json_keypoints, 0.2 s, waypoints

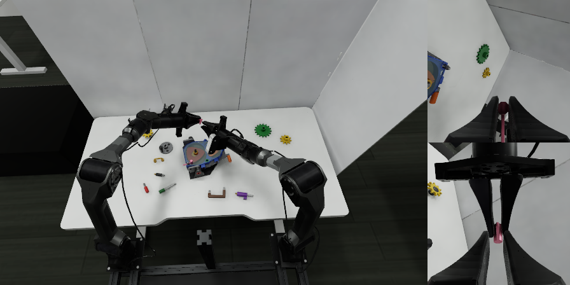R 411 -4 249, 66 75 -8, 43 -28 86, 13. L 450 30 242, 38 -82 -44, 43 -26 87, 10. Camera -154 -43 970, 56 1 -83, -2 -100 -2
{"right": {"points": [331.7, -94.1, 258.5, 403.4, 0.6, 234.4, 417.8, -8.9, 262.9]}, "left": {"points": [405.1, 128.2, 294.1, 456.8, 26.2, 254.8, 444.0, 34.1, 228.8]}}

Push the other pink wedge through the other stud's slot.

{"right": {"points": [294.8, -123.0, 258.2, 369.2, -30.9, 232.9, 385.5, -42.8, 259.0]}, "left": {"points": [405.1, 128.3, 294.1, 454.7, 27.6, 250.4, 446.1, 32.9, 233.1]}}
